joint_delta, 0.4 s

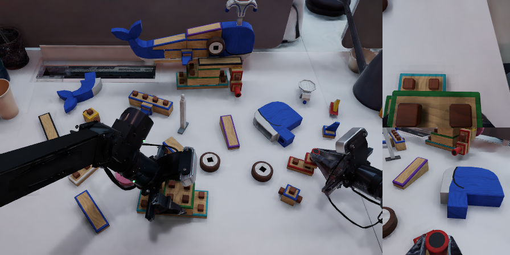R joints -18 113 48 38 -54 -24, 459 -299 74, 73 62 -28, 65 -76 1, 17. L joints -25 114 82 -39 40 62, 343 16 78, -9 -70 -71, -100 8 4, 63. Camera 6 2 707, 64 0 -77, 1 -100 1

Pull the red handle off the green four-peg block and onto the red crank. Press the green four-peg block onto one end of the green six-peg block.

R500500500500500500484 L505498501520494502487
